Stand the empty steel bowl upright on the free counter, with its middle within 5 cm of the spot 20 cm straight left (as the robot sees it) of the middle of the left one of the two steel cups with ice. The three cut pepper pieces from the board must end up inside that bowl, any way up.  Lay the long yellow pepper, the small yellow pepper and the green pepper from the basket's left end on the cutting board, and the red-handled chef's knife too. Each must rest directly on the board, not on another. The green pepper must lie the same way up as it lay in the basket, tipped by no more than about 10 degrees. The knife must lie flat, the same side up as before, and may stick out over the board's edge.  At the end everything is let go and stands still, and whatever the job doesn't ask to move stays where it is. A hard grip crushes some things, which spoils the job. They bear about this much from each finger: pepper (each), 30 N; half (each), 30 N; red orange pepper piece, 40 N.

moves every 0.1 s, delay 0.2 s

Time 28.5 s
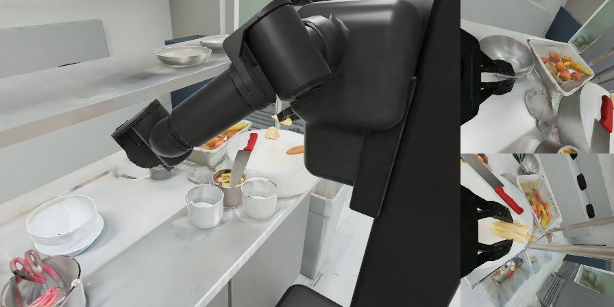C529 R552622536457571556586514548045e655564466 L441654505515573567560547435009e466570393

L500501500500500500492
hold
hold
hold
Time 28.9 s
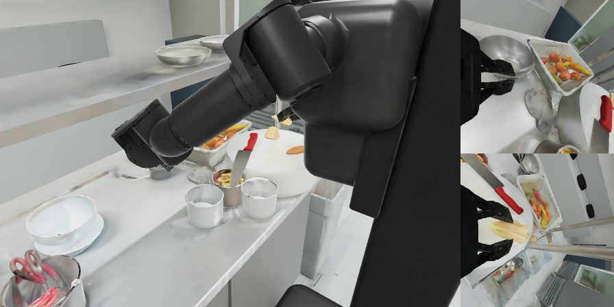C529 R552622536457571556586514548045e655564466 L441654505515573567560547435009e466570392

hold
R493498494501500498500 L500492499
R487496489502499497500 L500483498
R476494481502497496500 L506475494500499500492
R474494479502498495500 L512472491501498500492
R468492477502497496504 L524480488502498499492
R468492477502497496500 L532489487502497498492
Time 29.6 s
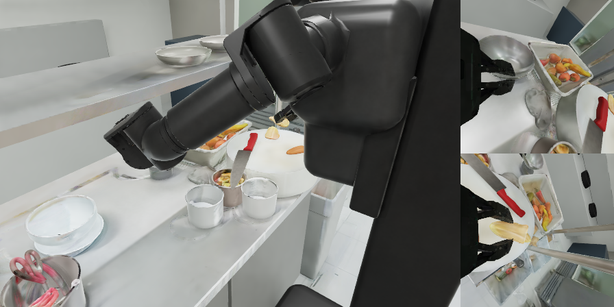C529 R548622531462573557587507548044e652568469 L441648503513574566561546436009e464569386

R468492477502495496500 L537495486501497498492
R468492476501494496500 L536495487501497499492
R470492477501491497500 L536495488502498499492
R470492477501488498500 L536495487502498499492e510512478
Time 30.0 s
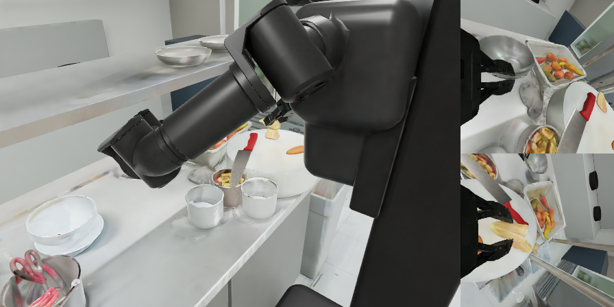C529 R537620522466575557586499552044e642577477 L451645497510573567565546440009e463571373

R475492479501485498500 L535494486e510511479
R476492480500482499500e487501519 L535492486501499498492
R481493484500481500500e495494519 L533490487
R485494487499482501500 L532488487501501498492
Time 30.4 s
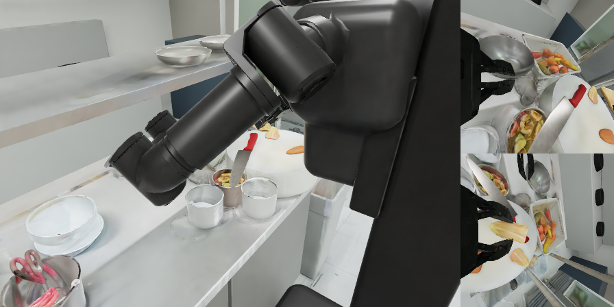C529 R527618512459576550575497566044e634580484 L465644491509573568568546442009e465574364

R490494491499482500500 L532486487501503498492
R492494491499482500500 L531486486500504499492
R492495493500483500500 L531484486500505499492
R492497491500483500500 L531483485500506499492
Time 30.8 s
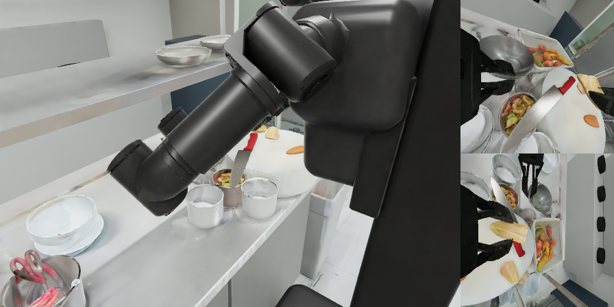C529 R521616505446577535554500584044e633576492 L476640485511573568568544442009e466574358

R491498490499482500500 L530483485500506499492e502499487
R491498490499482500500 L531483486500507499492e503500488
R490498490500482500500 L531484486500508498492
R489498488500482500500 L530485486500509498492
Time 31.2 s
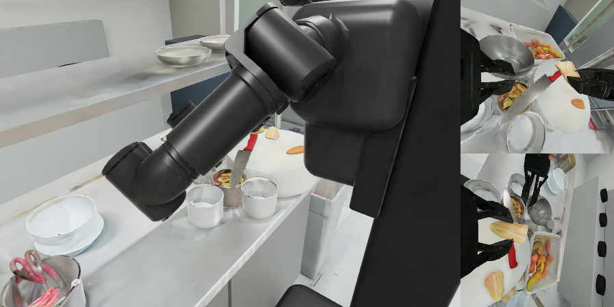C529 R517615499439577517530503595044e632571500 L488634479517573566564543436009e466573354

R489499486500482499500 L531488487500511499492
R488500485500482499500 L533490487500513499492
R487501484500482500500 L533493488499515498492
R486502483500482500500 L533496488499516498492
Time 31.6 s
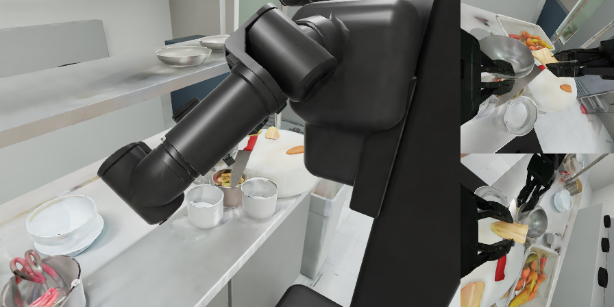C529 R513615493437578499504505600044e628568507 L500630473528573562555540427009e466572351

R487507481500482500500 L528500490500513499492
R486511481500482500500e480493516 L524503491500510500492
R491517485500486499500e484495512 L513503495499505500492
R494518492501491498500 L505500499e503504501
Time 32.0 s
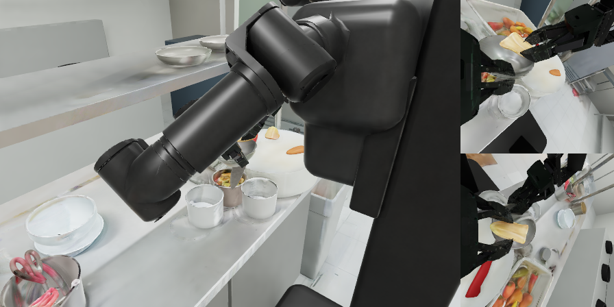C529 R507617485439577482478506597044e621566512 L513629468541573554541538417009e465571351

R497516494500494498500 L500498501e503503499
R496512494500495499500 L501498501
R498510497500497500500 L501498501
R499509498 L500498501
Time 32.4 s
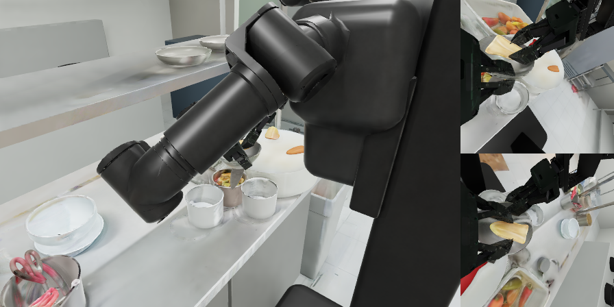C529 R505623481443578475467506594044e617566515 L515630467542574552539537416009e466571351

R501509500500499499500 L500498501
R502508499 L500498501
R501506499
R500506499
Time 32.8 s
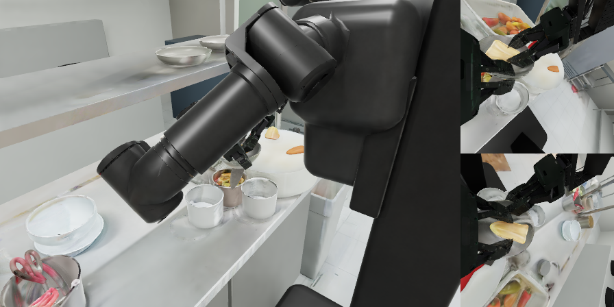C529 R504627481444579473464506593044e616566515 L515630467542574553539538416009e466571351

R501506498
R501506498500499499500
R501504499
hold
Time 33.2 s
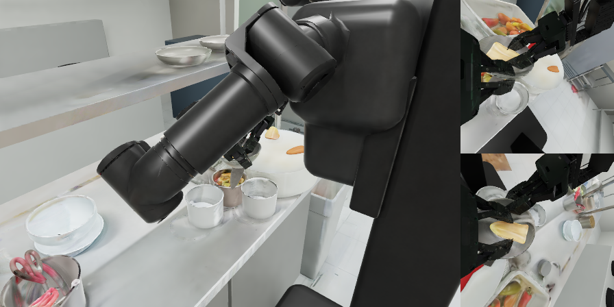C529 R504629480444579473464506593044e616566515 L515630468543574553539538416009e466571351

hold
hold
hold
R500501500500500500517
R500500500500500500517
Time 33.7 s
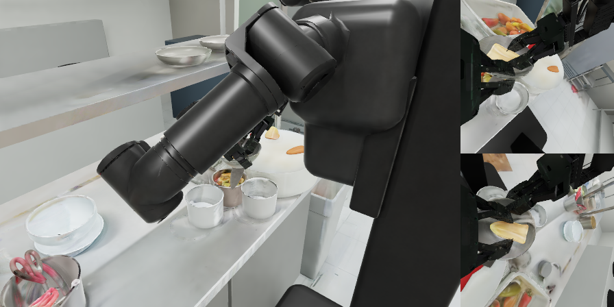C529 R504630480445579473463506593044e616566515 L515630468543574553539538416009e466571351

R500500500500500500514
R501500498500500500506
R501500497
R501500497
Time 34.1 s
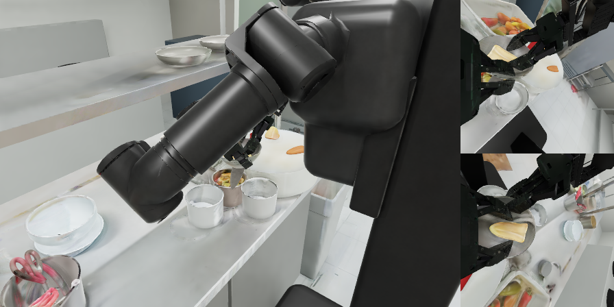C529 R504630481445579474463505593057e616566515 L515630467543574552538538416009e466571351

R501500497
R504492500
R507484502500499499500
R512478508500497498500
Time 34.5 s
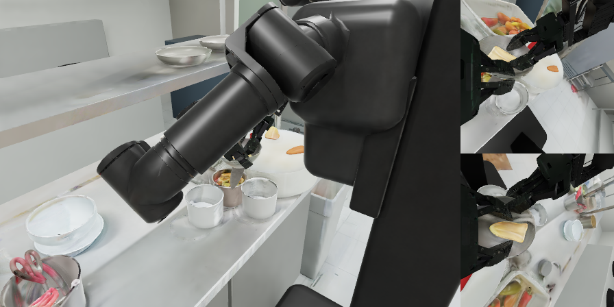C529 R504629481445579474463505593058e616566515 L515630467543574552539538416009e466572351

R514475515501495498500
R517480527503495499500
R520485530503494499500
R525496531503493498500
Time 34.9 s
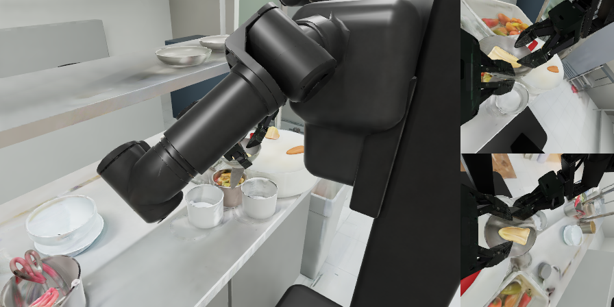C529 R510621482449580468458509590060e619558519 L515630468542573553539538416009e466572351

R526502532504493498500
R529508532502493498500
R529510530500493499500
R531513530499495501500
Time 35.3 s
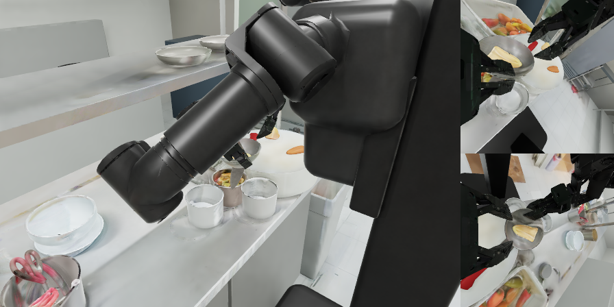C529 R519618490454580463447509584060e627542522 L515630468542573553539538416009e466572351

R532514527497496502500
R537518525493497503500
R536518523490498506500
R537519522490501507500
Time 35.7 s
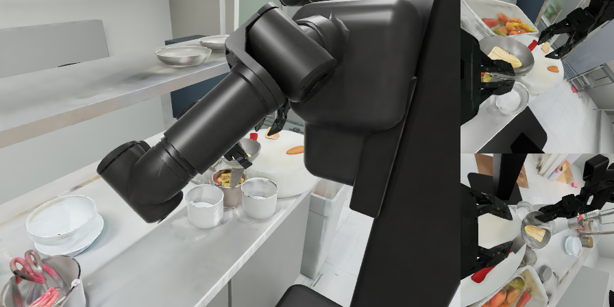C529 R528620498453575453439510579060e631525522 L515630468542574553539538416009e466571351

R536518520490503508500
R537515517493504507500
R536514516495506507500
R536510514498506506500
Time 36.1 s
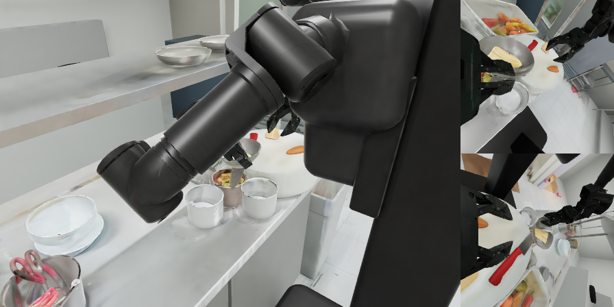C529 R541624505444560443437514577060e632523522 L515630468543574553539538416009e466571351

R537510513500507505500
R537508512502507504500
R536508511503507502500
R524506507502505501500
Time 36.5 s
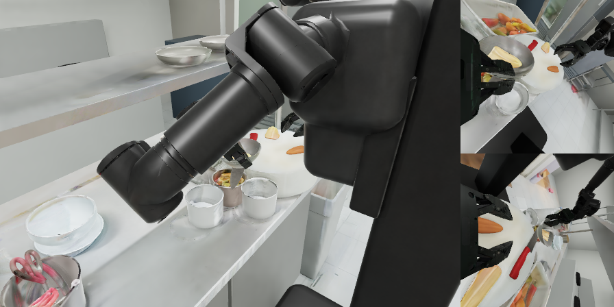C529 R554626509432551447443510582060e633525521 L515630468543574553539538416009e466571351

R520506506502504500500
R518505506503505501500
R520507505504505501500
R517506504503504501500
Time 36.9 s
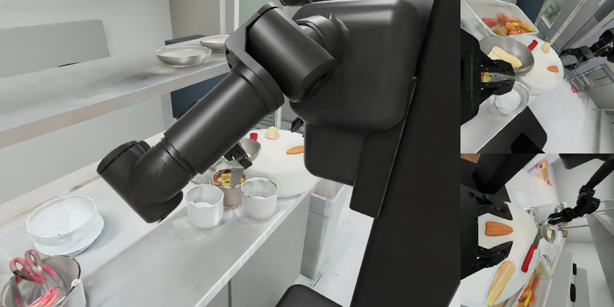C529 R562628512427550454450506586060e634525520 L515630468543574553539538416009e466571351

R510504502
R506506500502502499500
R504506501503503499500
R505506499502503499500
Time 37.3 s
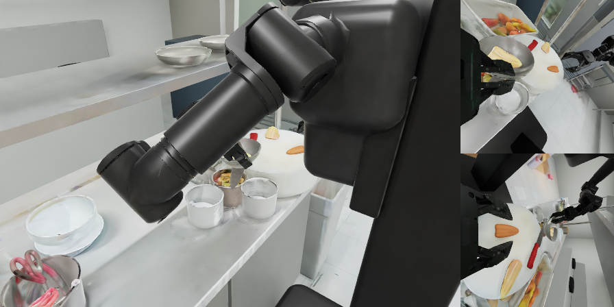C529 R567630513424550459454503589060e635526520 L515630468543574553539538416009e466571351

R505506500502502499500
R504505499502502499500
R503505500
R504505499502502499500
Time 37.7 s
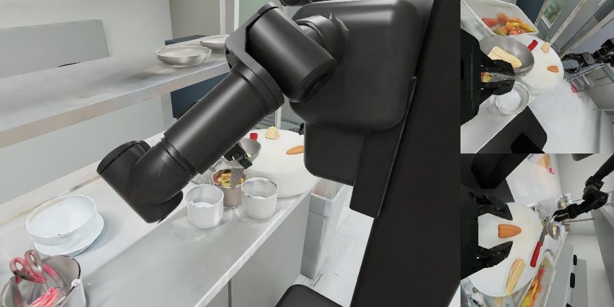C529 R569632513423552464458501591060e635526520 L515630468543574553539538416009e466571351

R503504500
R503502499
R502501501
R501501502
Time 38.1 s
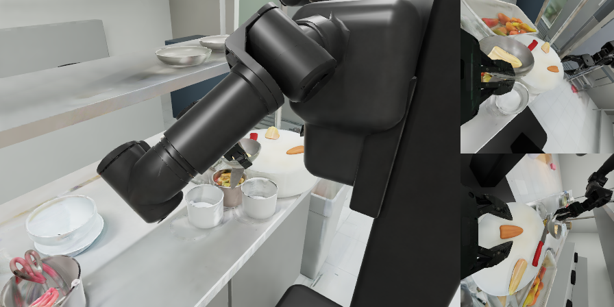C529 R569633513422553467461500592060e635526520 L515630468543574553539538416009e466571351

R501501502
hold
hold
hold
hold
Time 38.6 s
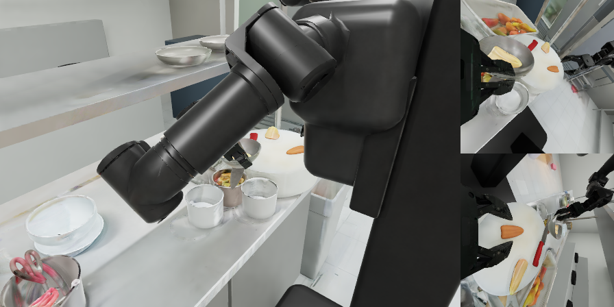C529 R570634513422554467460500592060e635526520 L515630468543574553539538416009e466571351

R497506500501499499500
R495511500501499498500
R493510500
R494507498
R496507499500499500500
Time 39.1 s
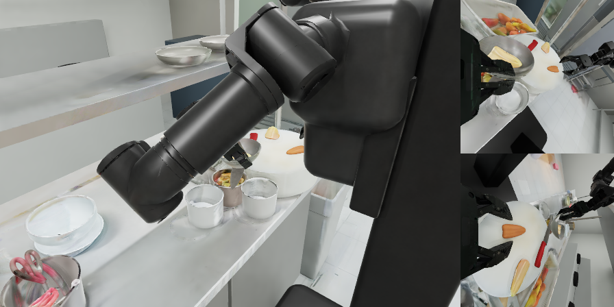C529 R570636513424556467460500592060e635527519 L515630468543574553539538416009e466571351

R497506499
R496505500
R497505499
R497505499501500499500
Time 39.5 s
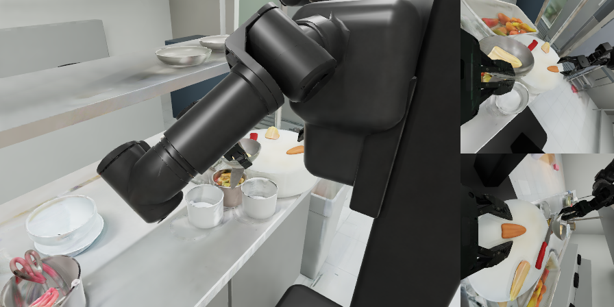C529 R568640513424556466459500591060e636530519 L515630468543574553539538416009e466571351

R498505499
R497501499
hold
hold
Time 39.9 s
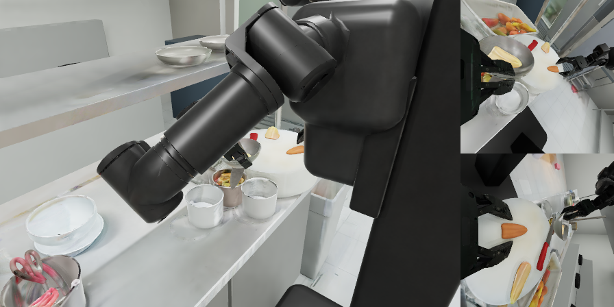C529 R567642512425557467459499591060e636531519 L515630468543574553539538416009e466571351

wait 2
R500500500500500501494
R500500500500500500494
R500500500500500500487
R500499500500500500487
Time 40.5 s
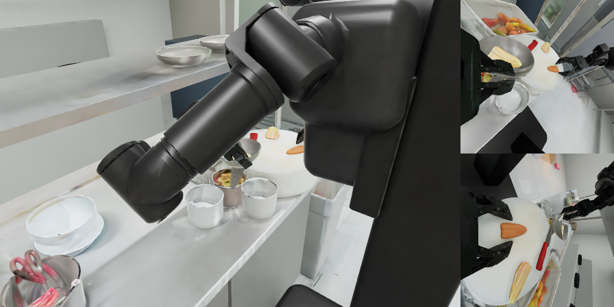C529 R567642512424556467459499591058e636531518 L515630468543574553539538416009e466571351

R500500501500500500487
R500500501500500500487
R500500500500500500487
R500500500500500500487
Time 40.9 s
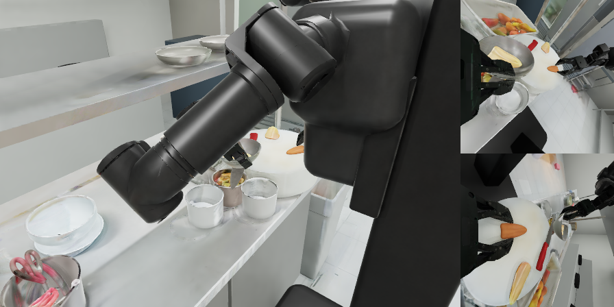C529 R567642512424556467459499591043e636531518 L515630468543574553539538416009e466571351

R500500500500500500487
R500500500500500500487
R500500500500500500494
R500500500500500500494
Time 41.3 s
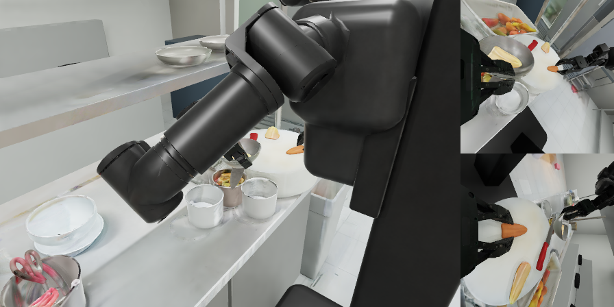C529 R567642512425556467459499591036e636531518 L515630468543574553539538416009e466571351

R500500500500500500494
R500500500500500500504
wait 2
R499492499500501501500
R497483499
R491478495501503504500
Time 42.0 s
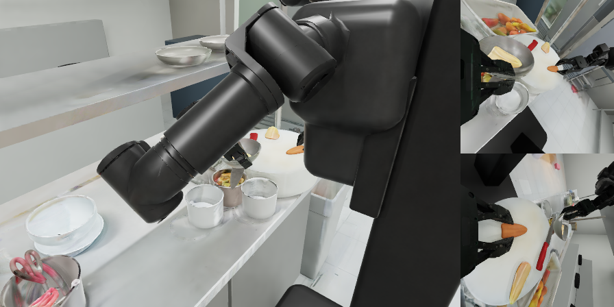C529 R566641513424556467459499591036e636530519 L515630468543574553539538416009e466571351

R483477493503506507500
R478483487504507509500
R474488487505508509500
R470492486506509509500
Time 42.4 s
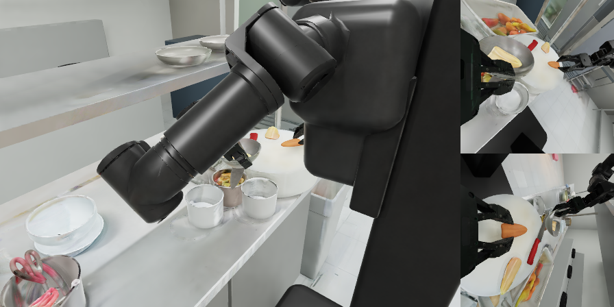C529 R561633512418551475466492594036e635526520 L515630468543574553539538416009e466571351

R468492485506510509500
R469490485506510508500
R470487485506510506500
R472482486506511503500
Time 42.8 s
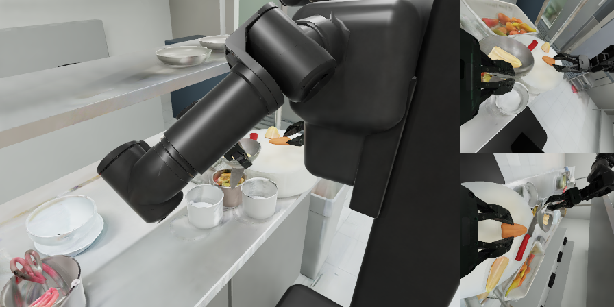C529 R549630508410542492481479596036e636528519 L515630468543574553539538416009e466571351

R472479487506512501500
R475475488505512499500
R477472488504512498500
R478471488503511496500
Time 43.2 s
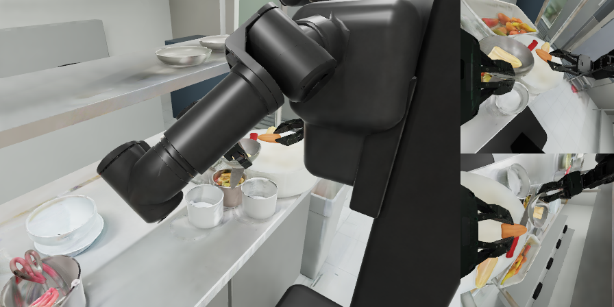C529 R538624504409540512499469595036e635527519 L515630468543574553539538416009e466571351

R477471488502511495500
R474473487503509494500
R471475485503507494500
R466480484502504495504
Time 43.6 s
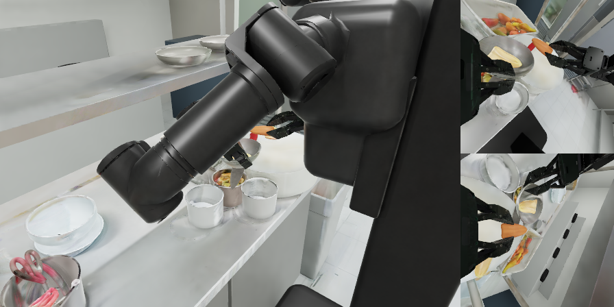C529 R531615501417547530512463592035e634527520 L515630468543574553539538416009e466571351

R463486483502501495500
R462494485502498496500
R462498485502496497500
R475499491501497499500e483545488
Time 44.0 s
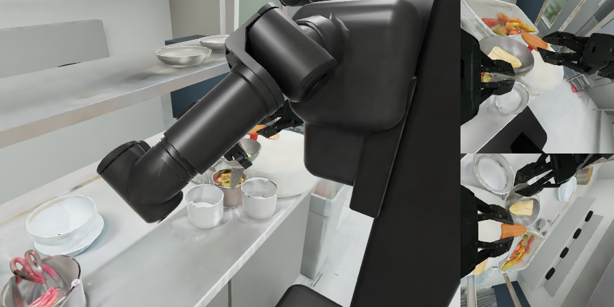C529 R521612495425556536511457590035e633543518 L515630468543574553539538416009e466571351

R480502494501498500500e486533489
R488512495501499497500
R488513493500499497500
R490509495500499498500
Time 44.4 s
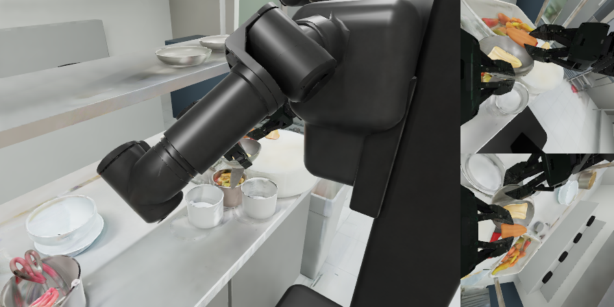C529 R512614492426558534505454589035e626560514 L515630468543574553539538416009e466571351

R494508496
R497508498
R499509498500500499500
R499508498
